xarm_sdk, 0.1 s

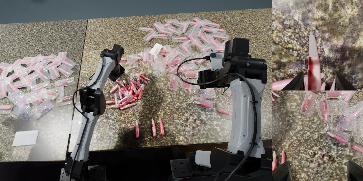R 278 -304 314, 47 2 -88, 2 -100 -1, 69. L 527 100 45, 19 4 -98, 66 -75 10, 39. Camera -93 -4 871, 53 -1 -85, -7 -100 -3
right.set_servo_cartesian([277.8, -303.5, 313.5, -179.4, -27.9, 0.6])
right.set_gripper_position(597)
left.set_servo_cartesian([527.0, 99.7, 44.9, 174.5, -10.0, 42.4])
left.set_gripper_position(334)

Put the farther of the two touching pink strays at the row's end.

right.set_servo_cartesian([277.9, -303.5, 313.4, -179.5, -27.9, 0.7])
right.set_gripper_position(610)
left.set_servo_cartesian([523.0, 103.2, 16.5, 177.2, -8.4, 42.0])
left.set_gripper_position(341)
